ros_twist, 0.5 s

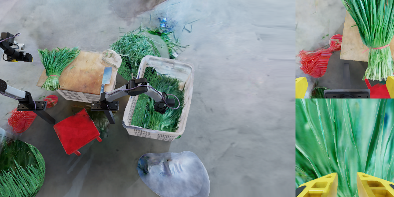R 0 -708 -118, 1 0 -100, -45 -89 -1, 22. L 243 277 252, 24 0 -97, -1 -100 0, 93. Camera -618 -603 1333, 46 0 -89, -1 -100 0

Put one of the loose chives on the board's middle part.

right_twist: {linear: {x: 0.000, y: 0.000, z: -0.021}, angular: {x: 0.00, y: 0.00, z: 0.00}}
right_gripper: {position: 0.022}
left_twist: {linear: {x: 0.000, y: 0.000, z: 0.000}, angular: {x: 0.00, y: 0.00, z: 0.00}}
left_gripper: {position: 0.094}
